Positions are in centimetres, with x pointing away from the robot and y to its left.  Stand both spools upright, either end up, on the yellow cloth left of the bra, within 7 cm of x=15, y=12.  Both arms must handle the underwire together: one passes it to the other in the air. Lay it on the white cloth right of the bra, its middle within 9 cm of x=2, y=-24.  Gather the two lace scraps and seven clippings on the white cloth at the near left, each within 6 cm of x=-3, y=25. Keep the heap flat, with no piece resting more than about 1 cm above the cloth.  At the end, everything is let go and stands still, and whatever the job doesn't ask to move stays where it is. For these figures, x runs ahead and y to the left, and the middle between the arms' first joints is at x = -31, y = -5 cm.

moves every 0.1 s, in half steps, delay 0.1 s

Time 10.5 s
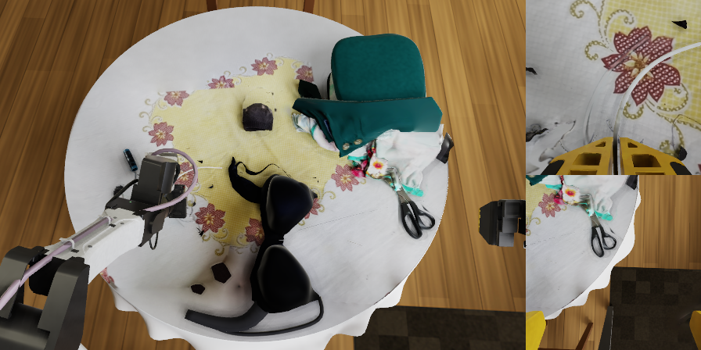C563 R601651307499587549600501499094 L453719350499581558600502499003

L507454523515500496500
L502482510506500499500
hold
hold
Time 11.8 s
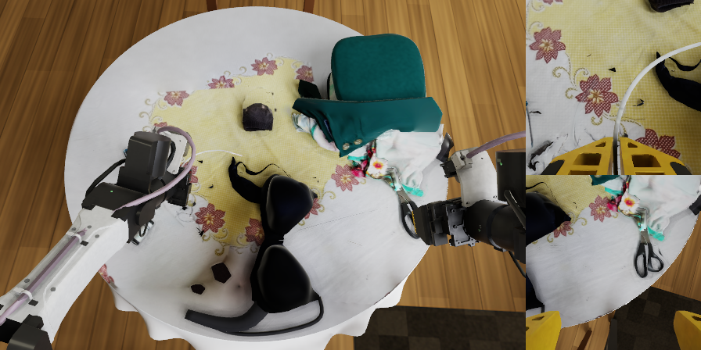C563 R567662316480583552595502533065 L471690345525577558592500460003

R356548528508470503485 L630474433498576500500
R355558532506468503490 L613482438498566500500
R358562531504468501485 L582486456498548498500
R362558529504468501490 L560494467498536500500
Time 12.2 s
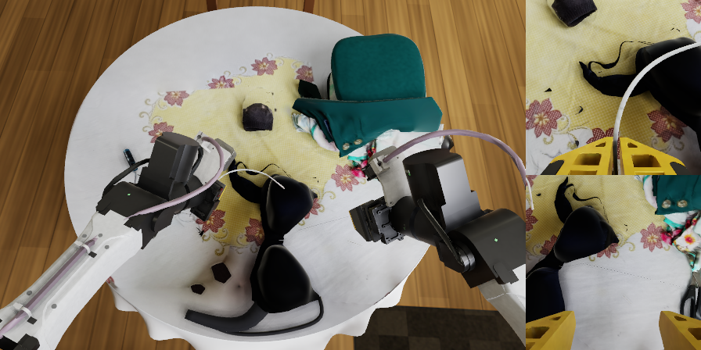C563 R541671322467579551585502552046 L487686338542577549575501434003

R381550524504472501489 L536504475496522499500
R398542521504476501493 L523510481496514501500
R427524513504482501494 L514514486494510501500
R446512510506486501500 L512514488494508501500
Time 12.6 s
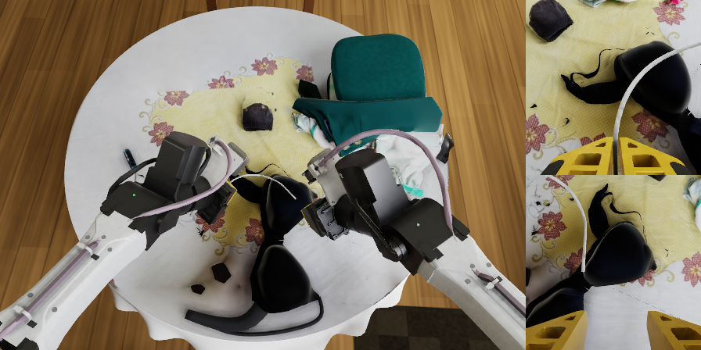C563 R526680325462580547579501562036 L489685336545576547571501430003

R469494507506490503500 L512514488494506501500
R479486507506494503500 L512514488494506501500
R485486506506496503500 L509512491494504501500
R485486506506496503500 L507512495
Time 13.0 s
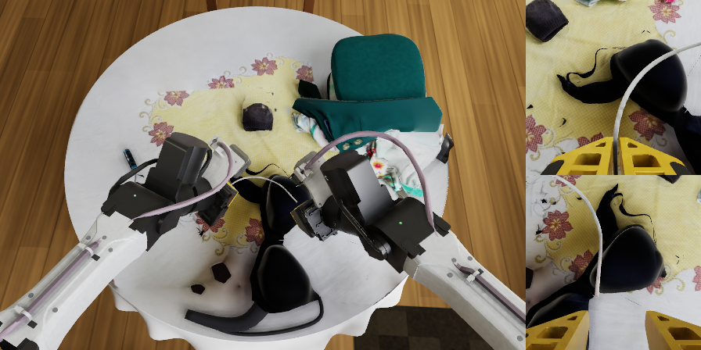C563 R525680325461579547578501563035 L490686335546577545570500429003

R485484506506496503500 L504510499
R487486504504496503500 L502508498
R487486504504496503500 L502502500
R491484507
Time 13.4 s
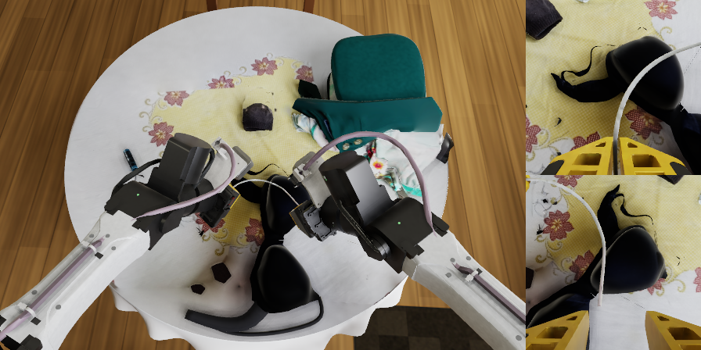C563 R524680325461579547577500564035 L490686335546578543570499428003

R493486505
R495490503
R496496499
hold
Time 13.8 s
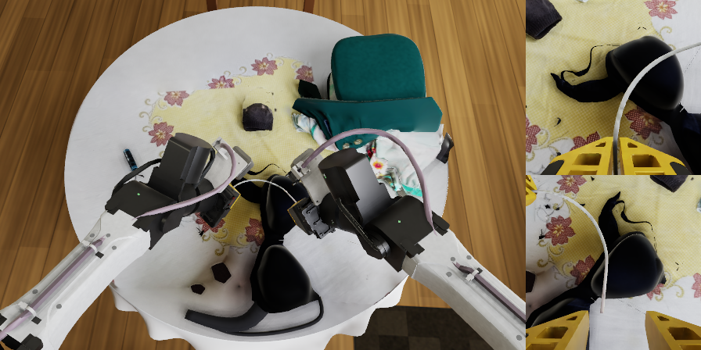C563 R523678326459578548576500564035 L490686335546578543570499428003

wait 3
R489502504500502500500
R478504511500506500500
R468518521500508500500
R467528531500510500500
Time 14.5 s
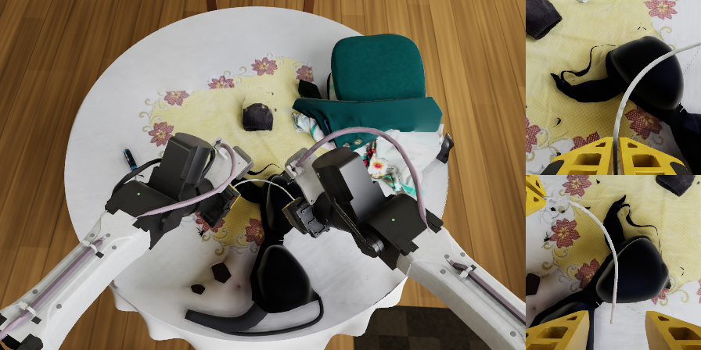C563 R518680327458577547575501566035 L491686335546578543570499428003

R481532530500510498500
R492528523498510498500
R502518516500510498500
R502512516502508500500
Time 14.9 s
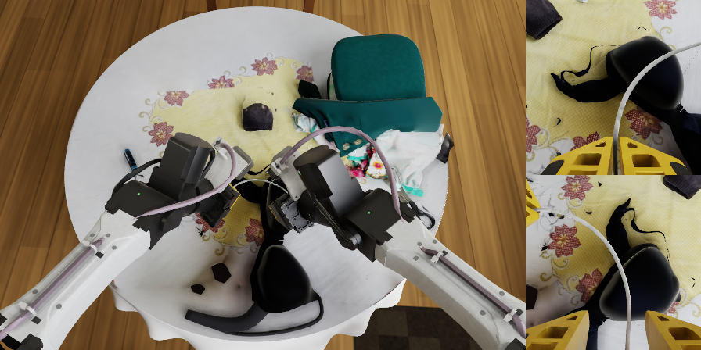C563 R515684330459578547576501565035 L491686335546578543570499428003

R504506513502508500495
R507508507500506498495
R510508503498506498494
R510506503498506498494
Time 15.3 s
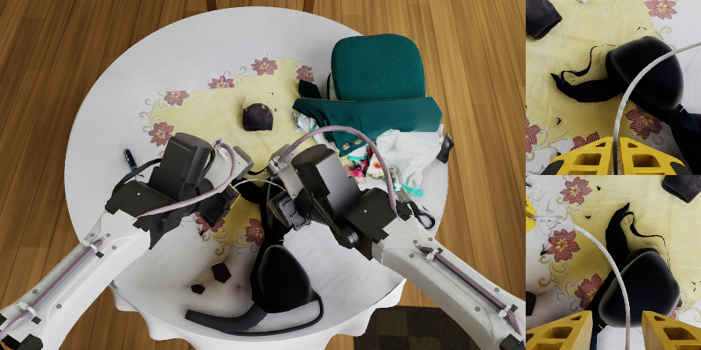C563 R514684331458577548576501564029 L491686335546578543570499428003

R510506503500506498494
R510506503500506498494
R508506503498506498494
R508506503498506498494
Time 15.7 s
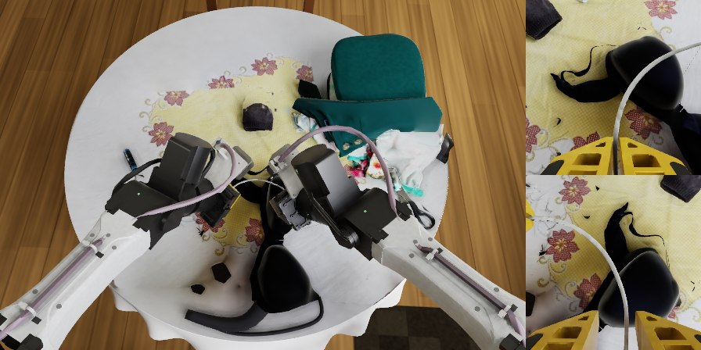C563 R515684331459577549577501563019 L491686335546578543570499428003

R506506501498504498494
R504504501500502498494
R502502500500500500494
R502502498500500500495
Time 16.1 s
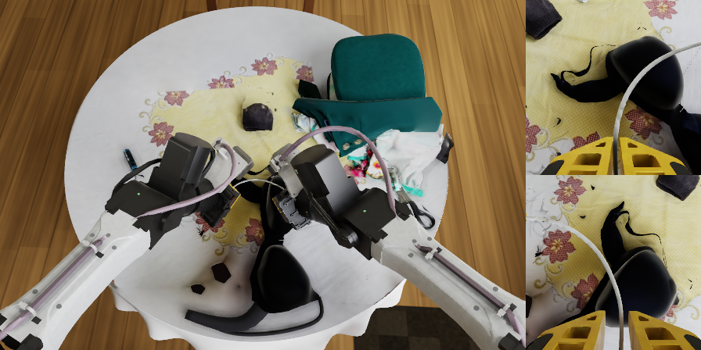C563 R515684332460577549578500562011 L491686335546578543570499428003

R502504498498500500495
hold
hold
R498502498
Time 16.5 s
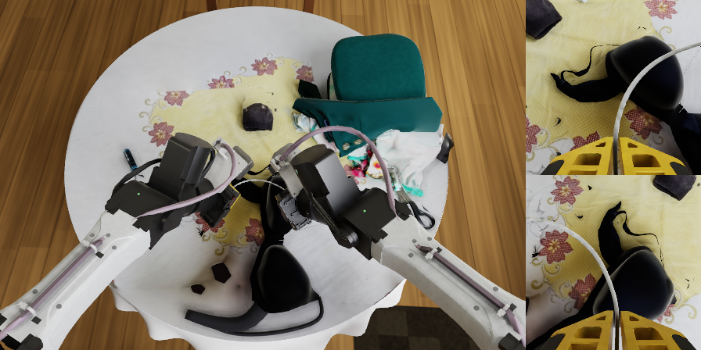C563 R516684332461577550579500561003 L490686335546578543570499428003

R498502498
R498502498
R498502498498498500496
R498502498
R498502498
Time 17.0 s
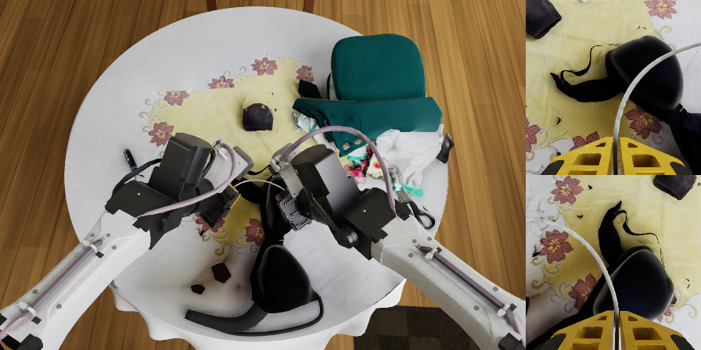C563 R516685332461578550579500562002 L490687335546578543570499428003

hold
hold
R498500498500498500507
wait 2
L500500500502500500532
L500500500502500500532
L498500500502500500517
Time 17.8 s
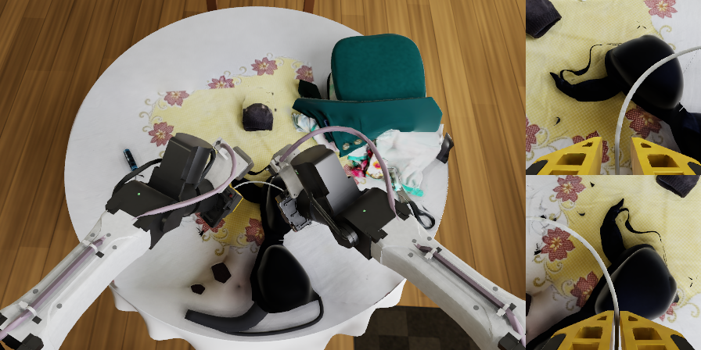C563 R515685331460578548578501562002 L490687335546578543570499428034

R501498504
R501498504
R501498504
R501498504 L491490491
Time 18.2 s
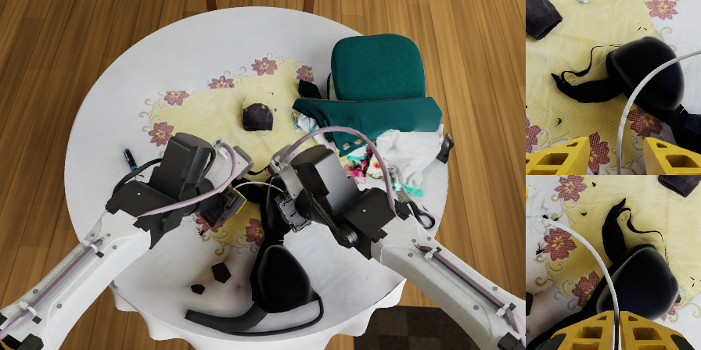C563 R515685331460578548578501562002 L490687335545578543570499428034

R501498504 L484478483
L473462478
L463444478
R518500499 L465454503498492500500
R535502495 L465468533491482503500
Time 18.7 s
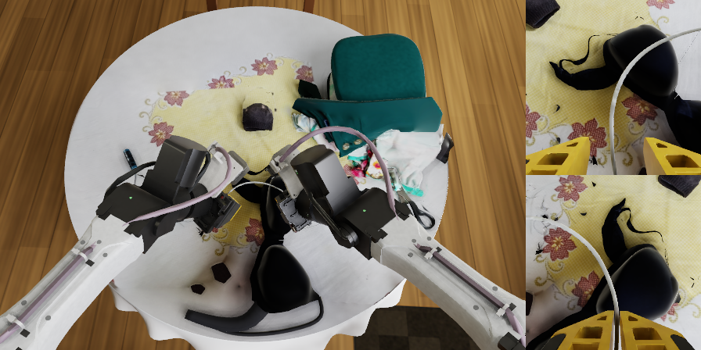C563 R515685331460578548578501563002 L487683331543580542571499429034

R578512482 L464510573476468509500
R620514468 L459554607464454513500
R648502460 L452586626457444518500
R650496456505496507500 L450590630457440518500
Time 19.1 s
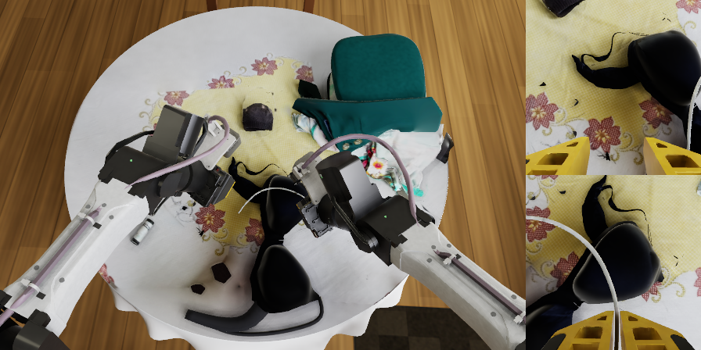C563 R536689329464579549581499559002 L482690348528591532584493447034

R647504452503492507500 L450580628459438518500
R641514449501490504500 L450576626459436518500
R627538451501486504500 L448586611465438517500
R613560451501484504500 L448596599471440516500
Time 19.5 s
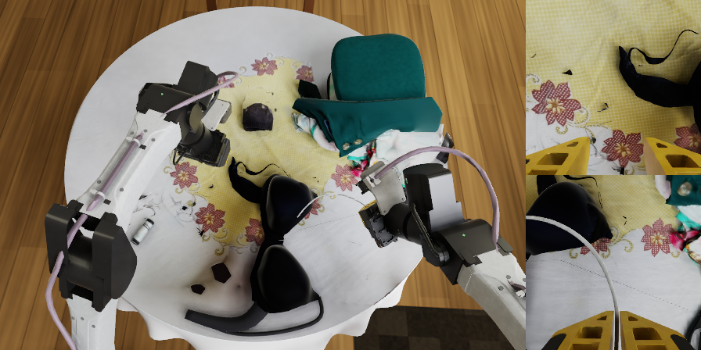C563 R560691325466578552583499556002 L477701365513598516596492472034

R571596460501482504500 L448596563478448513495
R533616471501482506500 L453594545486454510495
R504618474499484506500 L460566520489464508494
R492620472491488507500 L468540511491472507495
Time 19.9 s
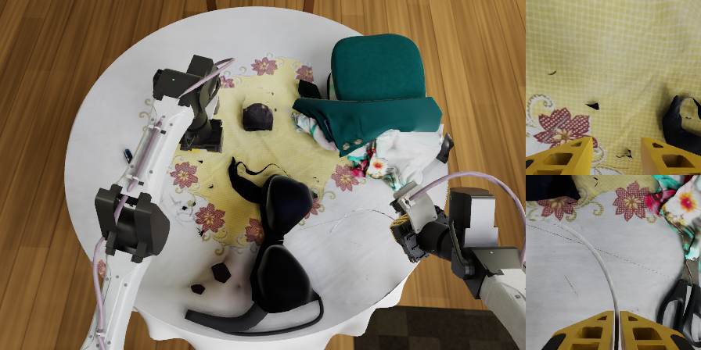C563 R571710323463577553580497560002 L472717373505600508600496496027

R490590474491492507500 L475524506493482505500
R491562476493494505500 L478518501491488503500
R492544485495496505500 L478518499491492503500
R491540493495496505500 L478518499491494505500
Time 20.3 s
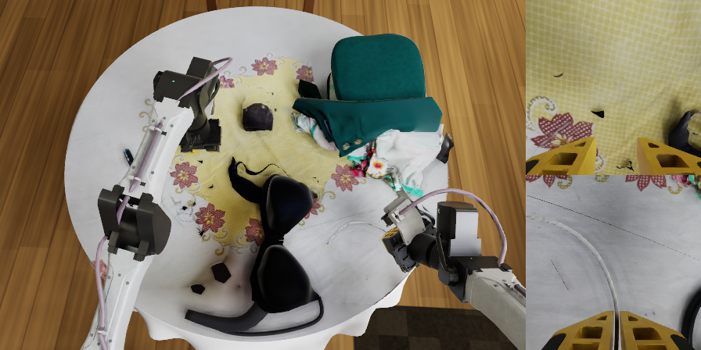C563 R571718323462577552579498561002 L471717374504600509600496501025

R492542489493498505500 L482516499491496503500
R493540483493498505500 L490510500493498503500
R493534481493498505500
R493530481493498507500 L502496502
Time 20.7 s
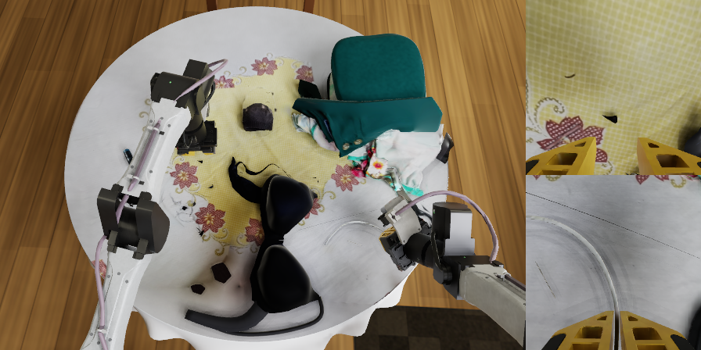C563 R571724324462577552579498561002 L468719374502600507600498503025

R493526483493498505500 L504498501
R491522482493498505500 L504498501
R491518480495498505522
R493514483495498505522
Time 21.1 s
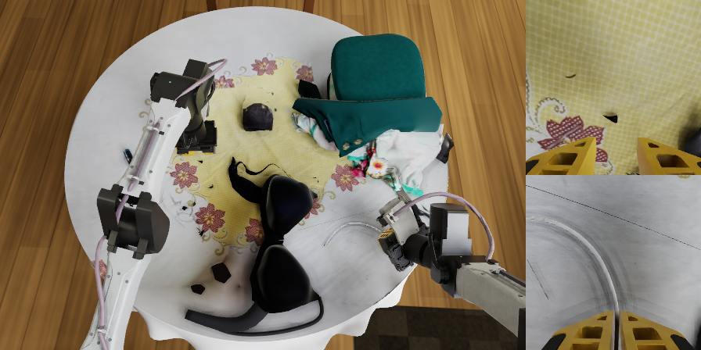C563 R571725325462577552579498561017 L468719374502600507600498503025

R495514481495498505512
R493514479493498505500
R493512479493498505500
R493512481495498505500
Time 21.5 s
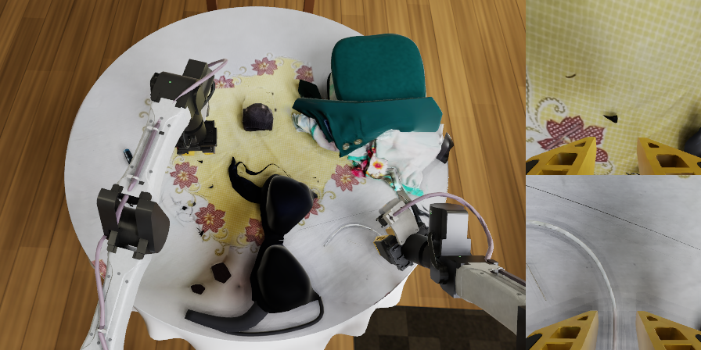C563 R571726324462577551579499561023 L468719374502600507600498503025

R495508483495498505500
R494504489
R497500495
hold
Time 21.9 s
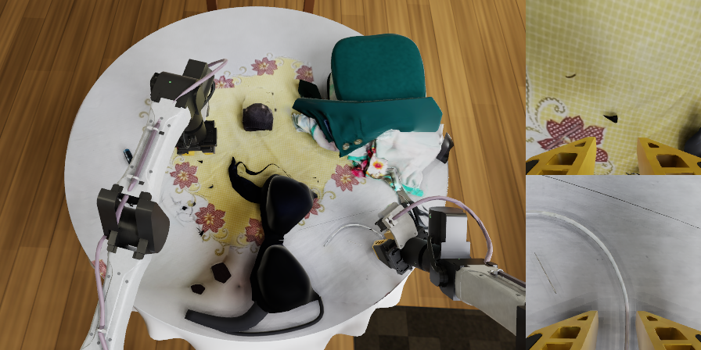C563 R570727323460577549578501562023 L468719374502600507600498503025

hold
hold
hold
R505486495 L502500500500500500500
R510472489
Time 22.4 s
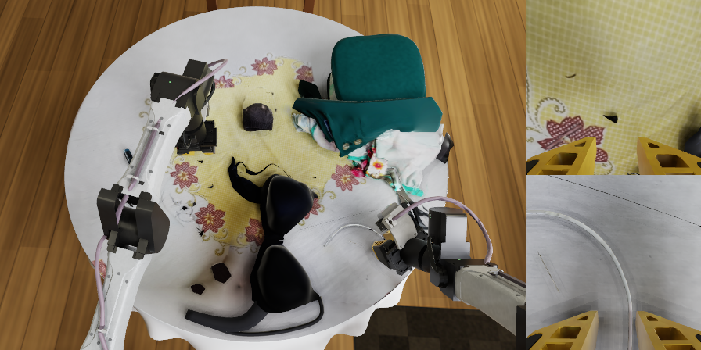C563 R570727322460578548578502562023 L468719374502600507600498503025

R521428479497506495500
R530388476497512493500
R536350491498524486511
R543330513499534478511
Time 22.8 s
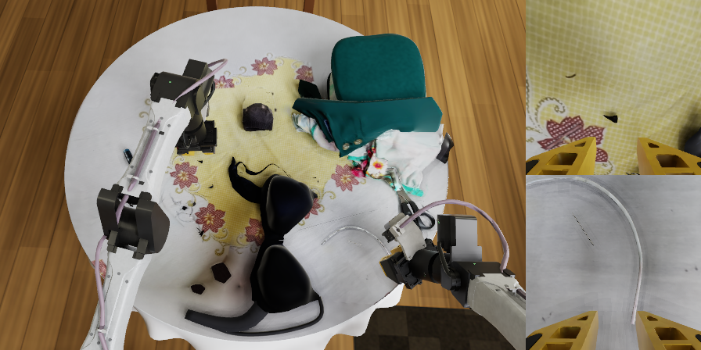C563 R573714311464586537582510556031 L468719374502600507600498503025

R544348515496536475510
R540372514495536477505
R530406515501528482500
R524428516504522484500
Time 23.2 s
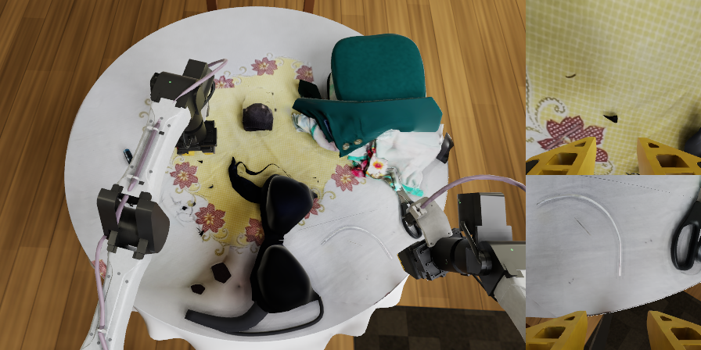C563 R578699309476591533589507544038 L468719374502600507600498503025

R518448517508514489500
R511458518511508492500
R507466519511506494500
R505468517511504494500
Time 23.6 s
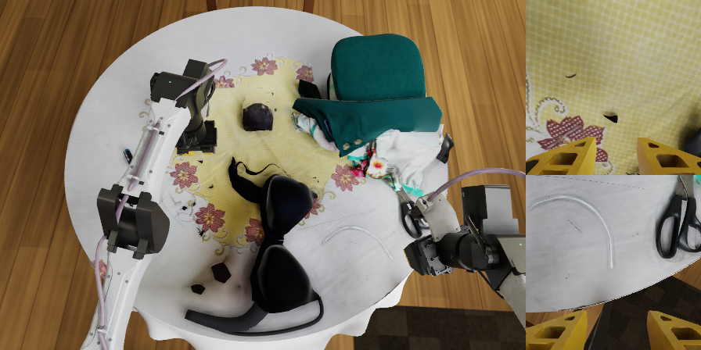C563 R579696309481592533591505540038 L468719374502600507600498503025

R504468517511504496500
R504466517511502496500
R502472512511502496500
R503482509507502497500
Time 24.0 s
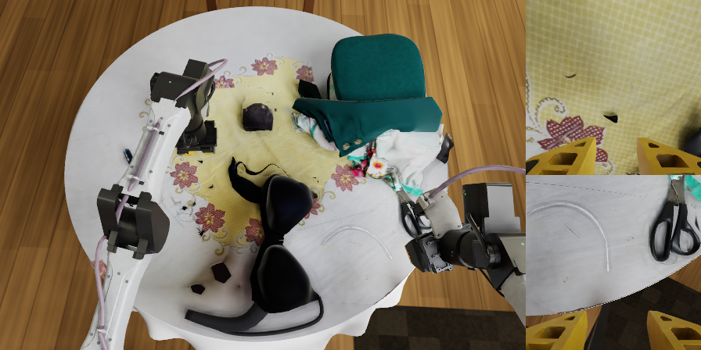C563 R580693311482591536592502539038 L468719374502600507600498503025

R501492504
hold
hold
hold
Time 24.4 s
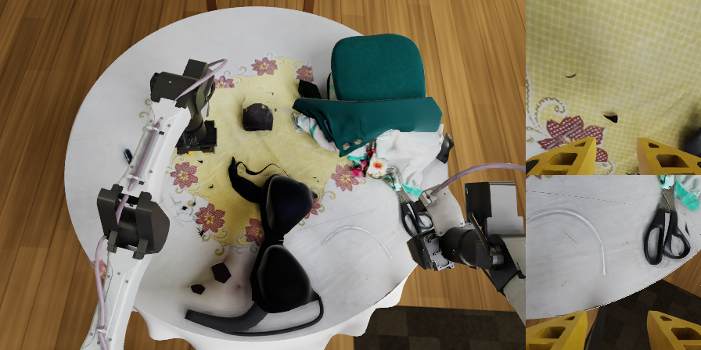C563 R580692311484591538592501539038 L468719374502600506600498503025

hold
L495510493496500501500
L492522487494500501500
L490536484491500503500
L489546478487500504500
L492518485494500501500
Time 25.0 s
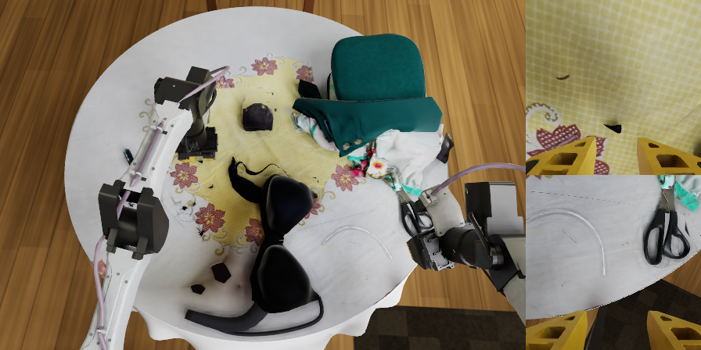C563 R580692311484591538592501539038 L468729371500600499600500503025

L500500500500500500500
L500500500
hold
L501504504
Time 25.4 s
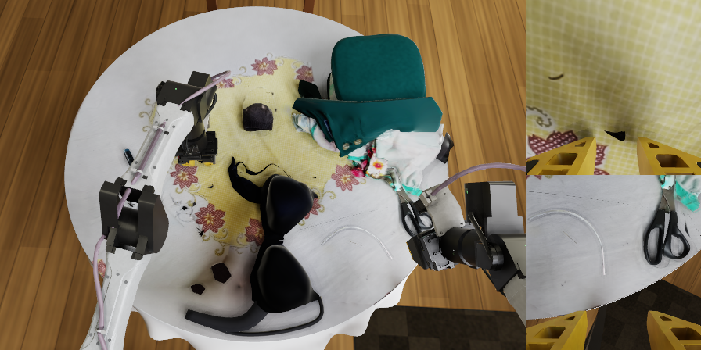C563 R580692311484591538592501539038 L468727372500600500600500503025

L500510500
L498512498
L498510498
L498504498
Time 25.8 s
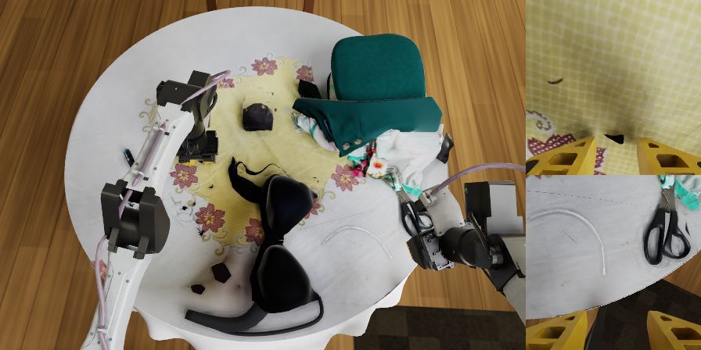C563 R580692312484591538592501539038 L468728372500600499600500503025

L497508493
L495510495
L495506495498500500495
L495506495498500500495
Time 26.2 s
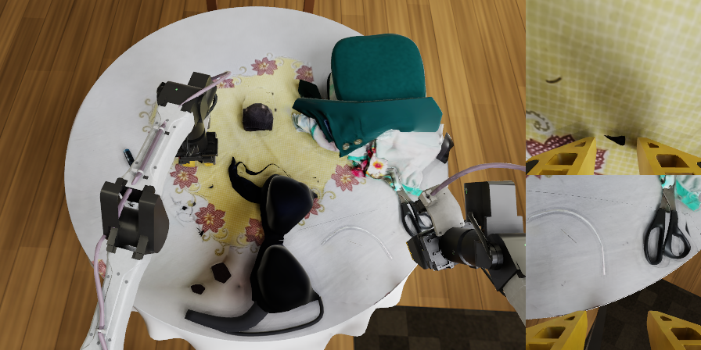C563 R580692312484591538592501539038 L468729371500600499600500503022

L496506497498500500495
L497506495498500500495
L496506497498500500495
L497506495498500500495
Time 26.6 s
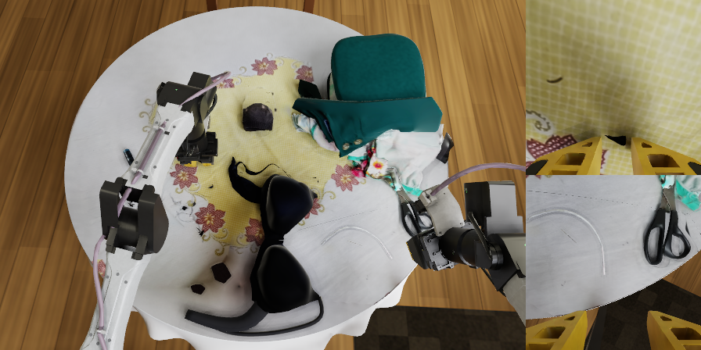C563 R580692312484591538592501539038 L468729371500600499600500503016

L496506497498500500495
L497506495498500500495
L496506497498500500495
L497506495498500500495
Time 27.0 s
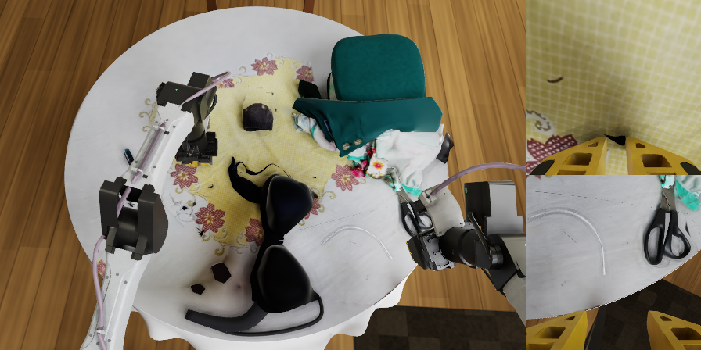C563 R580692312484591538592501539038 L468729371500600499600500503010

L496506497
L496506497
L496506497
L498500500
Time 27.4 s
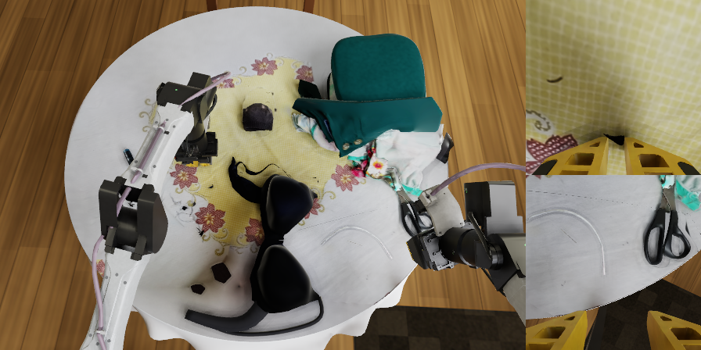C563 R580692312484591538592501539038 L468729371500600499600500503009

L500492502
L501486506502500498500
L502478512507500497500
L500466510509500497500
L500454512509500497500
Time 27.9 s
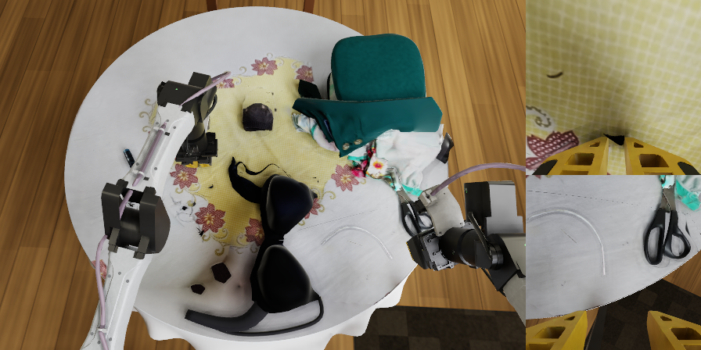C563 R580692312484591538592501539038 L467728370499600497600501503009

L500448510509500497500
L502446514511500496500
L502464514507500497500
L500474510
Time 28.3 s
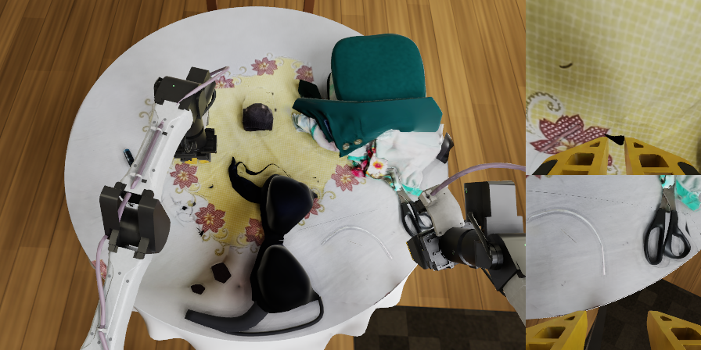C563 R580692312484591538592501539038 L467724371500600499600500503009

L500476510
L500476510
L498482510
L499488506
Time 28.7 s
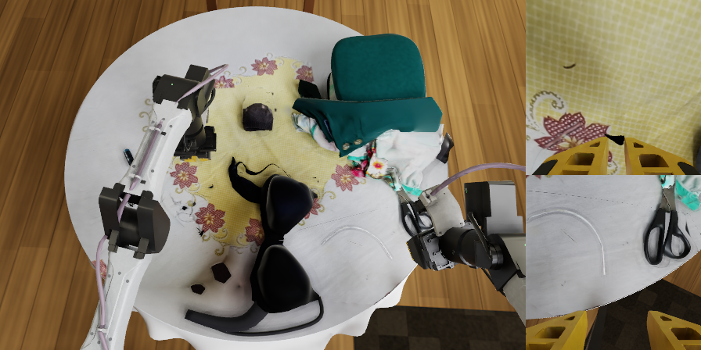C563 R580692312484591538592501539038 L467722372501600501600499503009

L499492504
L502494502
L502494502
L502496502
L502496502
L502496502
L502496502
L502496502
L502496502
L502496502
L502496502
L502496502
L502496502
L502496502
L502496502
L502496502
L502496502
L502496502
L502496502
L493500479500506500500
L495498483
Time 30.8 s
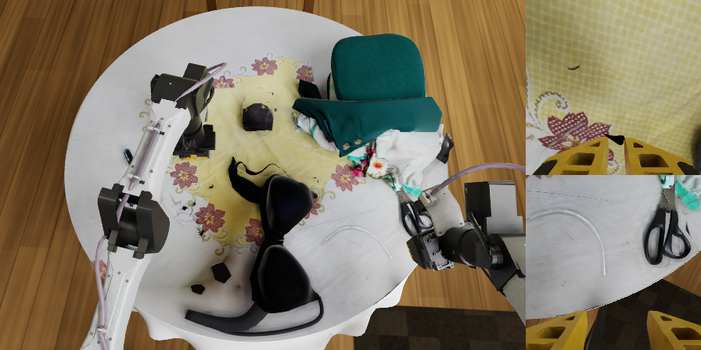C563 R580692311483591538592501539038 L467723372501600502600499503009

L488486462498510500500
L478478434502522498500
L464486393500534500500
L451484357498544502500
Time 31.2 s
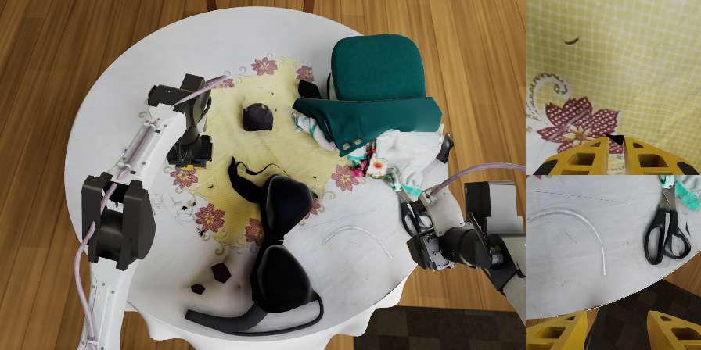C563 R580692311483591538592501539038 L464724361500600500600500494008

L446484348500552500500
L445492344500556500500
L445498344498558502500
L451504359498554502500
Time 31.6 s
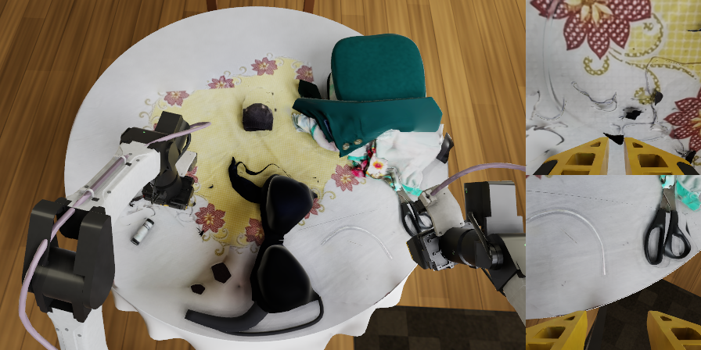C563 R580692311483591538592501539038 L454721333500600500594500466008

L457506374498550500500
L466516406500540500500
L475528425498532500500
L487536455498520500500
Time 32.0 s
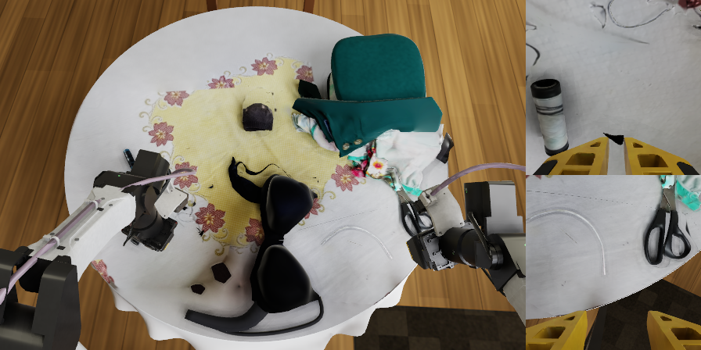C563 R580692311483591538592501539038 L449722319500600501587500450008

L492540472496512499500
L496532485498506500500
L496530485
L497530481
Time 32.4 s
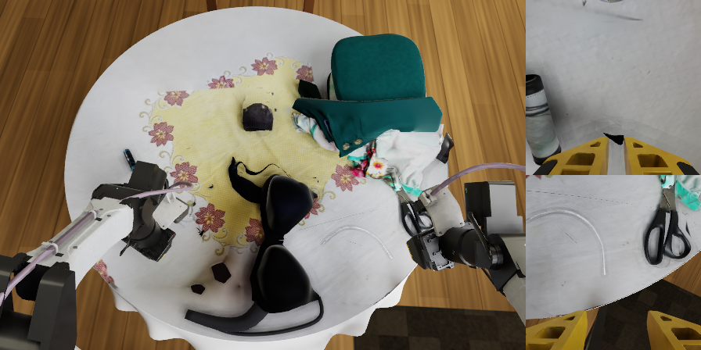C563 R580692311483591538592501539038 L448725318501600502584501446008

L497528481494500501500
L497526481494500501512
L497524481494500501512
L495524479492500501508
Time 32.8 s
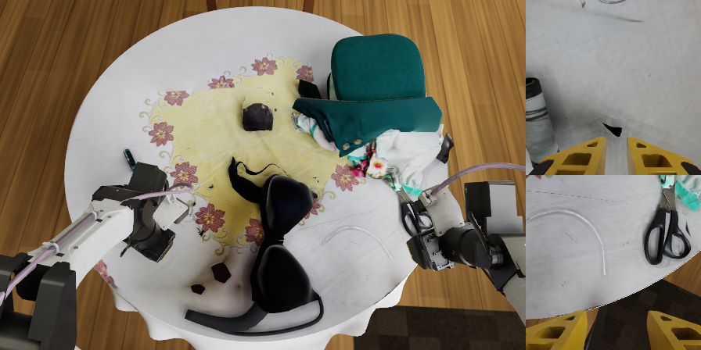C563 R580692311483591538592501539038 L448725318501600503584501446019

L497524481492500501500
L497524481492500501500
L496520483494500501500
L498514488
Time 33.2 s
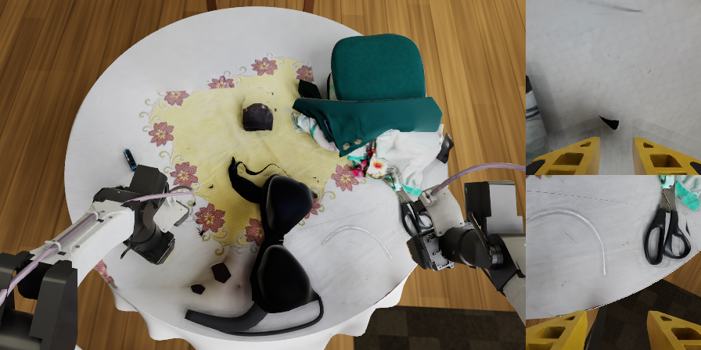C563 R580692311483591538592501539038 L448728317500600500584500445019

L499506496
hold
hold
hold
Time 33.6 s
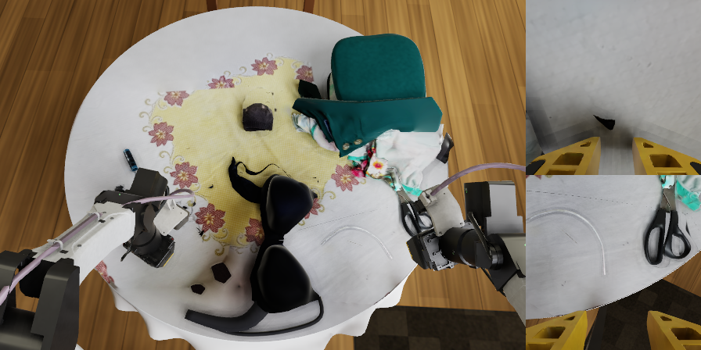C563 R580692311483591538592501539038 L448729316500600499584500445019

hold
L503492507
L504486511
L507470517
L510454526
L525446550504508499500
L540448571506518499500
L567462605506536499500
